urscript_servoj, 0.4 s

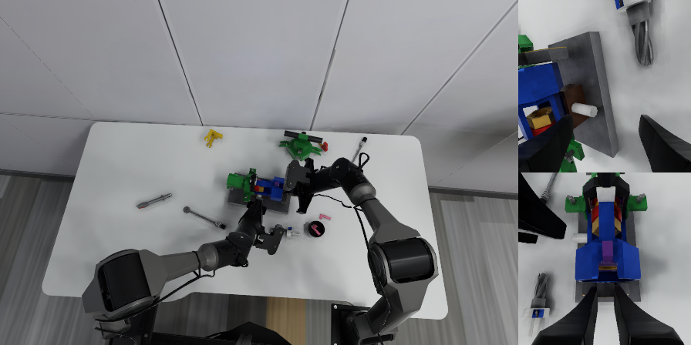R joints 13 108 -69 40 50 -95, 357 -116 105, 7 54 -84, 99 -15 -1, 16. L joints -62 111 -60 58 31 -1, 280 -17 69, 57 -14 -81, -76 28 -58, 70. Camera 58 -45 958, 38 3 -92, 5 -100 -1
servoj([0.2213, 1.8882, -1.2006, 0.7028, 0.8742, -1.6591]) # right
rq_move(215) # right
servoj([-1.0818, 1.9393, -1.0527, 1.0087, 0.5494, -0.0120]) # left
rq_move(76) # left

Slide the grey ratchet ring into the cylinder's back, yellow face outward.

servoj([0.1874, 1.8394, -1.2198, 0.7214, 0.9389, -1.6687]) # right
rq_move(255) # right
rq_move(75) # left
